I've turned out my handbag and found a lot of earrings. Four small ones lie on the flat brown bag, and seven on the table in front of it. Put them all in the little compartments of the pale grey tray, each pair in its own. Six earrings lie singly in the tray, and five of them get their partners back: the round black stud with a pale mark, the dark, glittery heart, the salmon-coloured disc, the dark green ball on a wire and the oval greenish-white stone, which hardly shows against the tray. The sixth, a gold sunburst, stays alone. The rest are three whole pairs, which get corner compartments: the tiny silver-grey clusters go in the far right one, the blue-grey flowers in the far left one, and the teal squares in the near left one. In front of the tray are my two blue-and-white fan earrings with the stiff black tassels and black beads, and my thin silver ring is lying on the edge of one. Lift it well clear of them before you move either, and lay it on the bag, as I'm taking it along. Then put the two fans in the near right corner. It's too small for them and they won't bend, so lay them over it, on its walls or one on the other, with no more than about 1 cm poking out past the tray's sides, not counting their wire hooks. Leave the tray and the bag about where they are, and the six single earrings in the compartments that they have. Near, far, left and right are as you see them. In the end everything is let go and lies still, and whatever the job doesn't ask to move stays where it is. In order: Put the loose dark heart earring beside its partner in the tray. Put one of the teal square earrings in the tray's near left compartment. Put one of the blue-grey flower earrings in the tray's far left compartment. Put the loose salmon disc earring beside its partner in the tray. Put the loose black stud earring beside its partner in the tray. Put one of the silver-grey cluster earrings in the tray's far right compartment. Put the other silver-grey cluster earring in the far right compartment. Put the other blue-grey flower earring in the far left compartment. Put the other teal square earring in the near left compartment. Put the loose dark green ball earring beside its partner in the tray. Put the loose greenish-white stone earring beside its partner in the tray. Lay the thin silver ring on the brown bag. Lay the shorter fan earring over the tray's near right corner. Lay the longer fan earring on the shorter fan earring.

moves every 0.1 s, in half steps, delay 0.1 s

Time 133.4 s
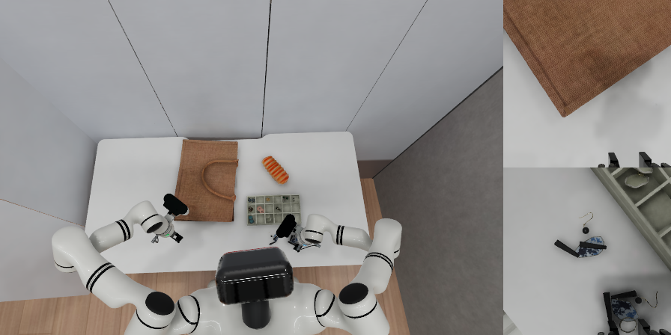C569 R548826290499600500556500583017e595722278 L424802295500600500580500440027e389689269

R503500503500500500483
R503500503500500500483
R503502503500502500483
hold
hold
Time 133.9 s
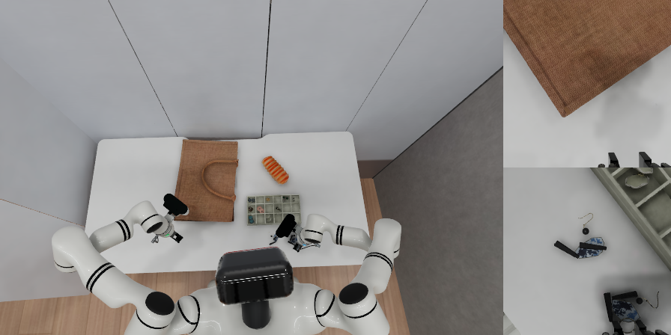C569 R548826290499600500556500583018e595722278 L424802295500600500580500440027e389689269

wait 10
R504468501
R502436500502502502490
R472418514505498507490
R452420524506498510490
R434452531506498510490
R432482528505498507490
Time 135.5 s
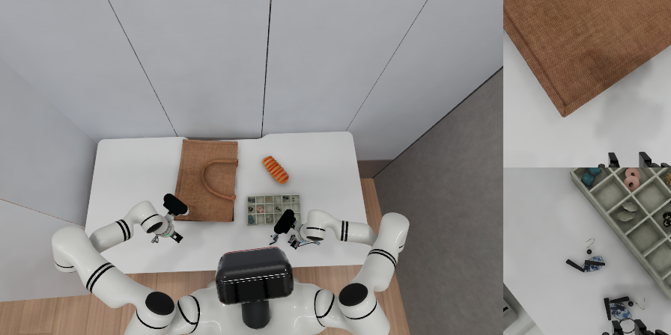C569 R540810293494600503557501582018e594717282 L424802295500600500580500440027e389689269

R427494525502498509490
R425496525502498509490
R427498525502500509490
R423496524502500509490
R452496514
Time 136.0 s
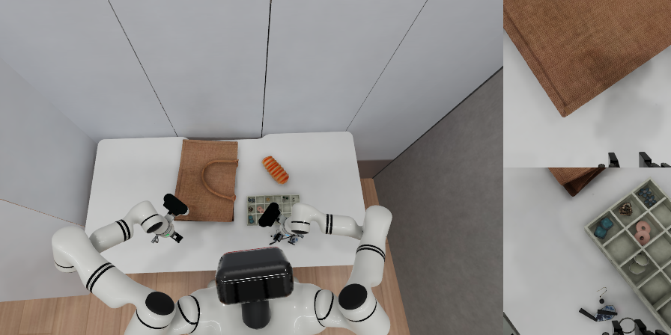C569 R525810299488599505557503582018e585718287 L424802295500600500580500440027e389689269

R452496514501498504490
R440498520503500507490
R423496524504498509490
R454498513
R454496515503498505490
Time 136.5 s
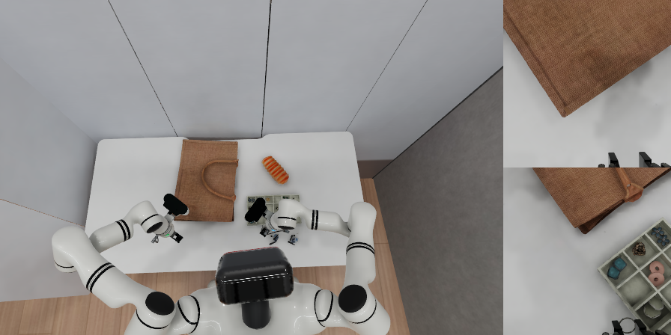C569 R510809304483598507556504583018e574720291 L424802295500600500580500440027e389689269

R440498522503500507490
R423494526502500509490
R454496515
R452496512503498505490
R440498520503498507490
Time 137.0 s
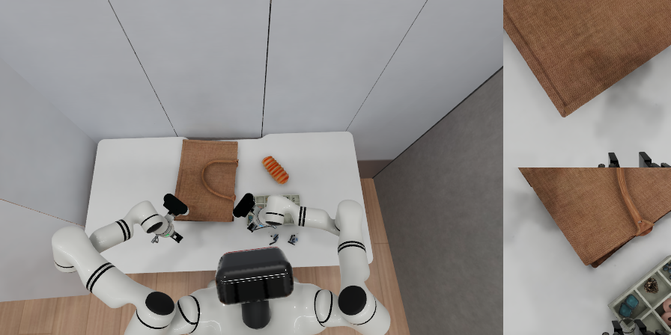C569 R499809309479597509557505582018e566720292 L424802295500600500580500440027e389689269

R423496524504498509490
R454498513
R452496512501498504490
R440496522503500507490
R423494524502500509490
